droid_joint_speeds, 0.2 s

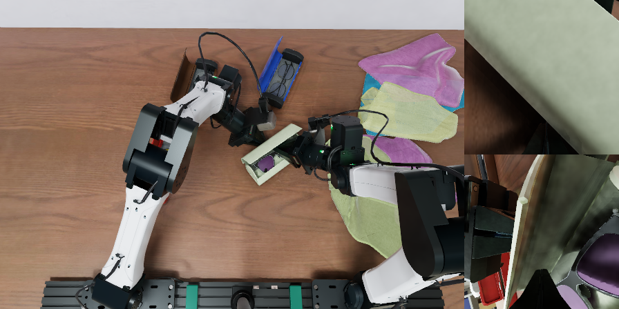R joints 8 105 35 24 -43 54, 349 -92 53, 42 74 -53, -24 -47 -85, 0. L joints -24 147 108 -53 55 72, 374 -60 14, -34 -74 -58, -94 21 27, 0. Camera 60 33 796, 34 -1 -94, 0 -100 1

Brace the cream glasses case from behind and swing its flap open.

[0.02, 0.03, 0.08, -0.02, 0.02, 0.03, 1.00, 0.02, -0.02, -0.01, 0.06, -0.03, -0.03, 1.00]
